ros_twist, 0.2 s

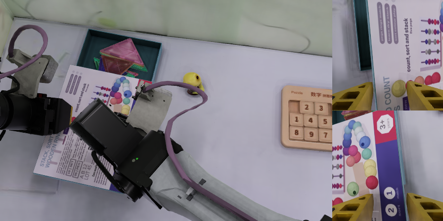R 280 85 105, 54 15 -83, -18 -94 -29, 34. L 295 225 107, 33 -38 -86, -14 -92 36, 35. Camera 56 -2 817, 35 4 -94, 11 -99 0

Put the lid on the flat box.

right_twist: {linear: {x: 0.127, y: -0.018, z: 0.000}, angular: {x: -0.02, y: 0.00, z: 0.05}}
right_gripper: {position: 0.034}
left_twist: {linear: {x: 0.120, y: -0.017, z: -0.004}, angular: {x: -0.01, y: 0.00, z: 0.03}}
left_gripper: {position: 0.034}
